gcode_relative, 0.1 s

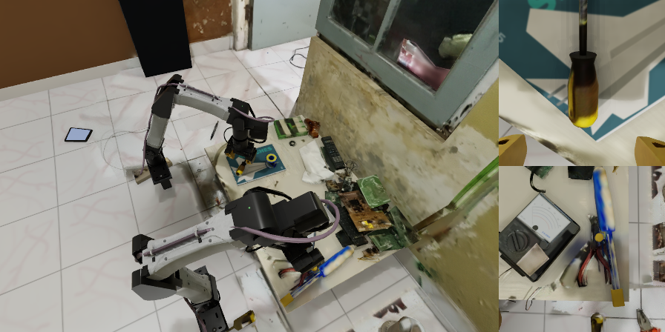R 276 -349 316, 50 1 -86, 2 -100 1, 94. L 319 105 93, -1 1 -100, 66 -75 -2, 61. Camera 55 -517 938, 26 54 -80, 90 -44 0

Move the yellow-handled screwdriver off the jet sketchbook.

T2 G91 G1 X1.9 Y-1.8 Z-11.8 A-0.3 B-0.6 C0.0 S52.5
